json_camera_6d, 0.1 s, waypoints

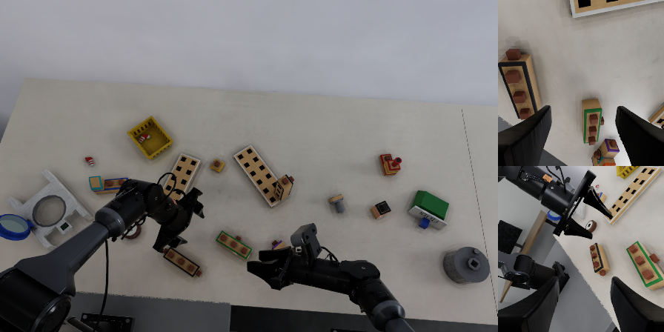R 23 207 770, -90 -6 43, 43 -14 89, 55. L -146 150 874, 26 40 88, 54 -82 21, 66. Camera 966, 0 -39 -92
{"right": {"position": [0.023, 0.207, 0.770], "rotation": [-0.009, -0.988, -0.152, 0.432, -0.140, 0.891], "gripper": 0.055}, "left": {"position": [-0.146, 0.150, 0.874], "rotation": [-0.802, -0.420, 0.425, 0.538, -0.817, 0.208], "gripper": 0.066}}

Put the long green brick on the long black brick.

{"right": {"position": [0.022, 0.207, 0.770], "rotation": [-0.018, -0.988, -0.155, 0.427, -0.148, 0.892], "gripper": 0.056}, "left": {"position": [-0.046, 0.159, 0.880], "rotation": [-0.807, -0.419, 0.417, 0.542, -0.805, 0.241], "gripper": 0.067}}
